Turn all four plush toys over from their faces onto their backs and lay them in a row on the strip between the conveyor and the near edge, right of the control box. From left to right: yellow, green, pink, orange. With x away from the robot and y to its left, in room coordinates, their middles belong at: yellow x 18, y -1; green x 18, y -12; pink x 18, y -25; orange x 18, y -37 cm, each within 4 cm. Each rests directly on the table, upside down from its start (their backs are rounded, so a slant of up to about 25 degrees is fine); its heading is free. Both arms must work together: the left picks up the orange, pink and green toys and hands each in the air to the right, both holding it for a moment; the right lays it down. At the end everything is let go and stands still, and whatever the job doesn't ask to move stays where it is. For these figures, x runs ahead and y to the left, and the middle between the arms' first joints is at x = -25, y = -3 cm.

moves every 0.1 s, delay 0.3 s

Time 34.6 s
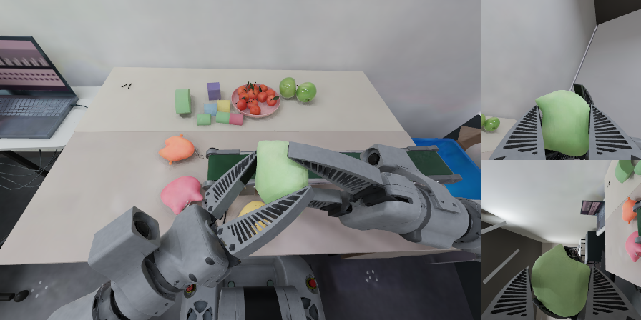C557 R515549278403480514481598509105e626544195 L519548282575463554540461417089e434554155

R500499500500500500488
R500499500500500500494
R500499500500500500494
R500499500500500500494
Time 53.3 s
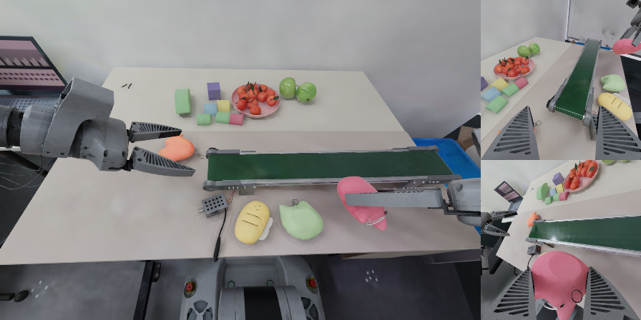C557 R564579283433571522573556538099e644521191 L472585315575560529540494408118e405481221

R510516498509492485500 L474517518495495512500
R507517498509493486500e498506495 L474515517495495512500
R505515498508494487500e497508495 L476512517496496510500
R501512495505495491500 L482509513497497508500
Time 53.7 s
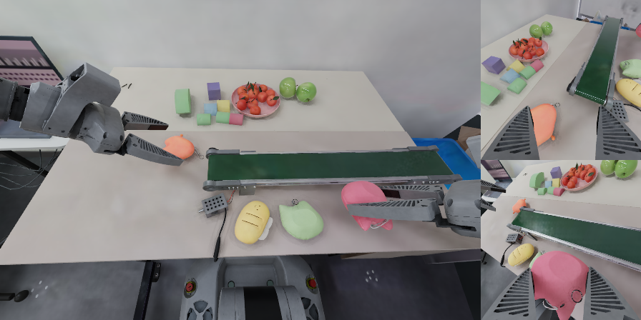C557 R571585284449581528579532552099e645520189 L461590324561573529546497412118e409478226

R501513495503496494500 L486508509498498505500
R501515496502497496500 L487507507499499503500
R499514497501498497500 L487507505
R498511497501498498500e496509497 L491506504499499502500
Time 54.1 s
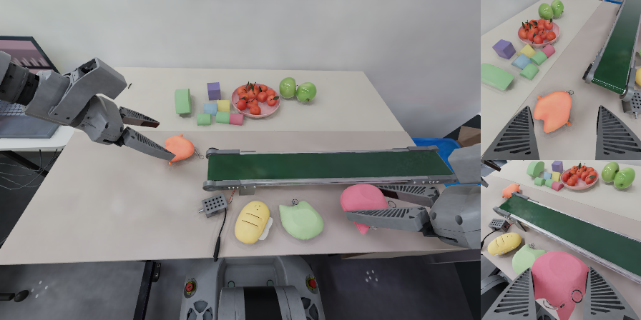C557 R574591284460585534579513560099e644521188 L454593330551581528551498414118e414477232

R499506500e496509497 L493505504
R497506497501499499500 L494504502
R498507496 L493504502
R499507496500499499500 L494503502500500501500
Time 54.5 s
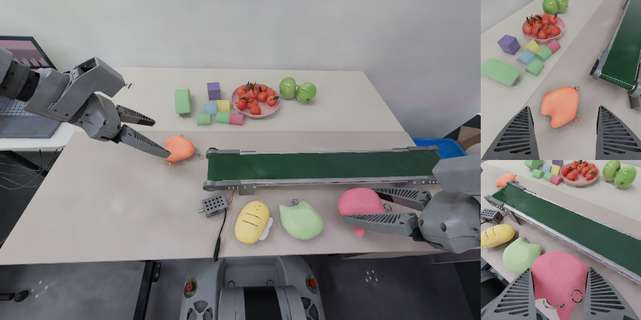C557 R575596284464586535578508562099e644523186 L450595332549583528551499414118e416478234

R499507497500498499500 L495503503
R498506498500498499500 L495502503499499501500
R497503498 L496502502
R497499500 L498501500
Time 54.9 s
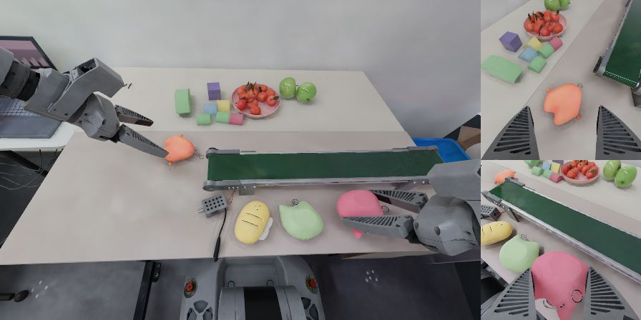C557 R576598284465586536578505563099e643524185 L448596333548583528552499415118e417479235

R498498500 L498501499
R498498500 L498501499
R498498500 L498501499
R498499500 L498501499
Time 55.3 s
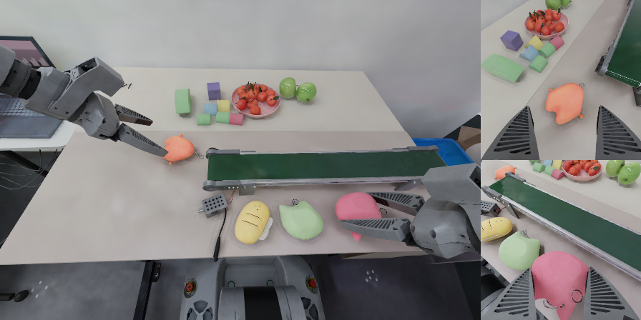C557 R576600283465587535577505564098e643524185 L447596334547584528552499415118e418479236

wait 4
R500508500 L507513504
R500516500501500500500 L513525507501500501500
R500518499 L517528506
R499517497e494512495 L516524505
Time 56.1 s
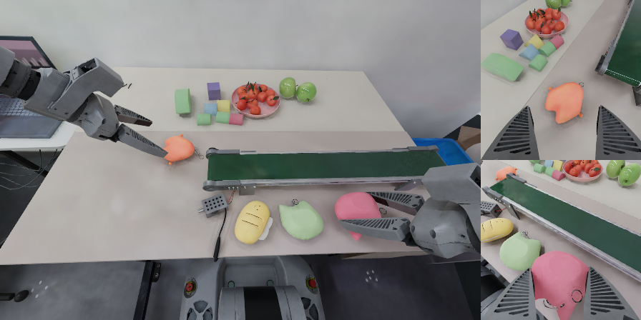C557 R575600283465587535577505564098e643524185 L447597333547584528553499415118e418479236

R500514498e494512497 L513519506
R500513496 L512516505
R501511496 L510513504
R501508498 L508510503
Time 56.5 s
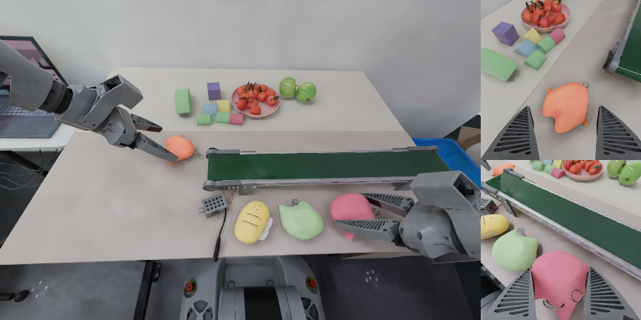C557 R575605285465586537577503564098e642527183 L451607336545584528553500415118e424485240

R500506499 L507508503
R500505499 L506506503
R501504500 L506505502
R501504501 L506504502
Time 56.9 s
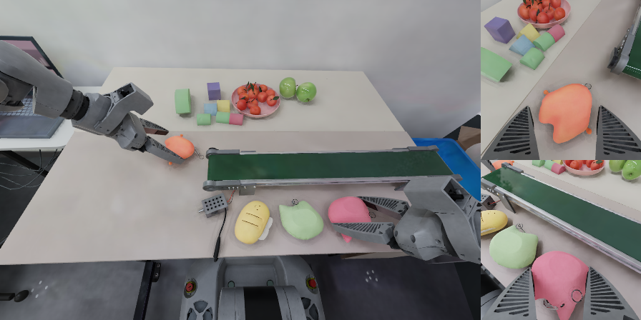C557 R575608284465586537577504564098e641529183 L454612338545585528553500415118e428489243

R501504500 L506504502
R500503500 L506504502
R501503500e496506500 L505503501
R501502500e497505500 L504501501
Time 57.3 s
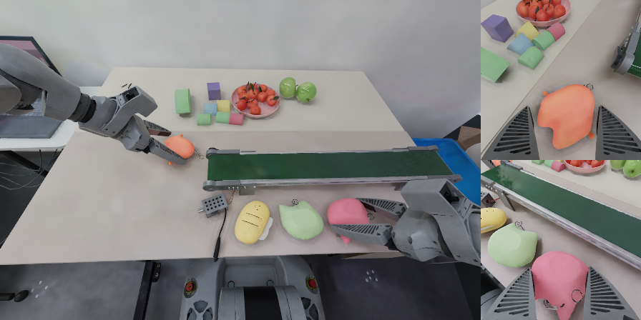C557 R575610284465586536577504564098e641529182 L455614339545585528553500415118e430491244

R501502498 L503500501
R502503497 L502499501
R502503497 L502499500
R501503498 L503499500
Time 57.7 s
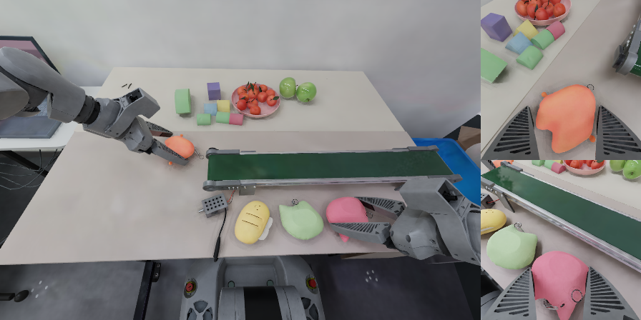C557 R575610284465586537577504564098e640530182 L456615339545585528553500415118e432493245

R500501498 L502499500
hold
hold
hold
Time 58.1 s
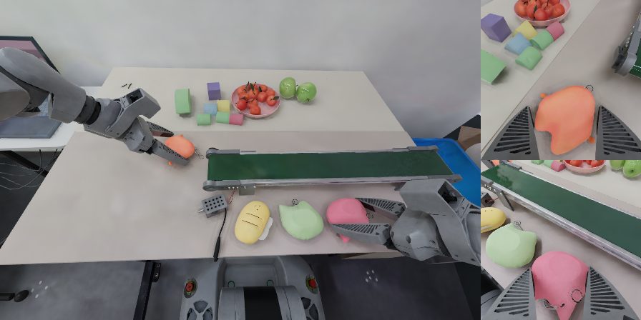C557 R575610284465586537577504564098e640530182 L457615339546584528553500415118e432493245

hold
R500499500500500500523 L500499501500500500460
R500499500500500500523 L500499500500500500460
R502488496500500500515 L500499500500500500460
R504477491 L500499500500500500460
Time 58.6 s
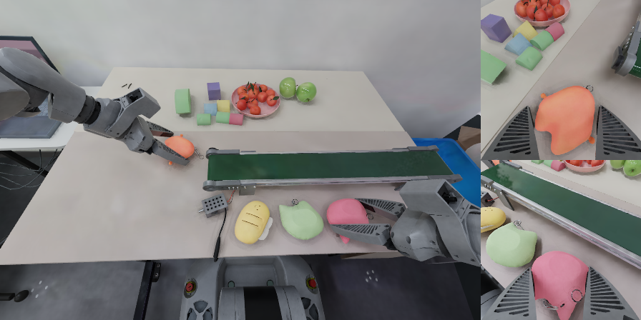C557 R575610284465586536577504564101e640530182 L456615339546584528553500415109e432493245

R503473487496503505500 L500498500500500500460
R499474483492505511500 L500498500500500500460
R497479487490506514500 L500490499
R495485489489506515500 L501481498
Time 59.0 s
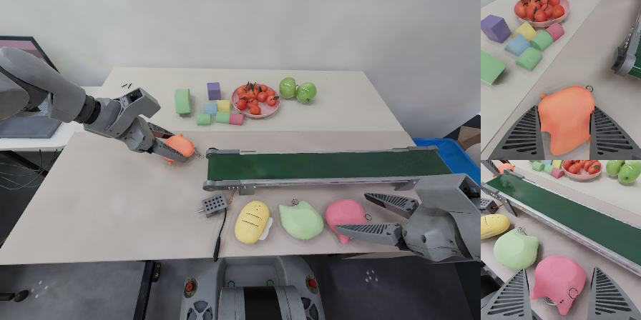C557 R576603283464586537577506563118e642528181 L457615339546584528552500415093e431492244

R495486495491506514500 L504472494501500496490
R495484500493506513500e504492502 L508467491503501492490
R495488500494505511500e506489502 L506473491503501493490
R496488501493505511500 L511474490504501490490
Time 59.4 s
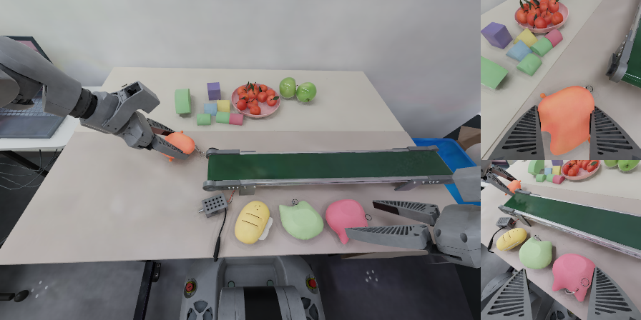C557 R574594277450582528579529555118e642527181 L459609338547583528552500415093e428489243

R492485499492506514500 L516473486505502485490
R491483500492507515500 L518475482506502484490
R490483500491507515500 L519480478505502485490
R494489501494504510500e503493502 L513488484503501490490
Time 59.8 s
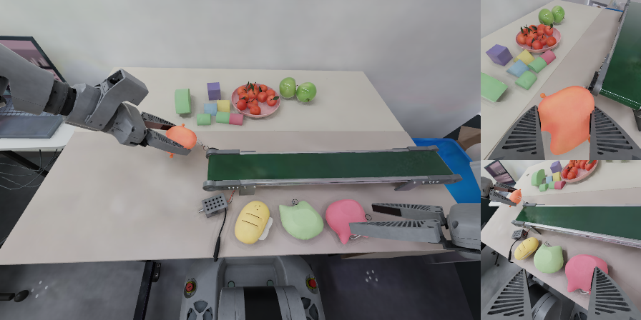C557 R570589276438575524575548545118e643525181 L464598335559575532550497414093e418485236

R495491502495504509500e504492500 L514489484503501490490e487511484
R491488501494506511500 L521485480504502488490
R493492500494505509500 L516494478502502490490
R494493501494505509500 L516492479502502490490
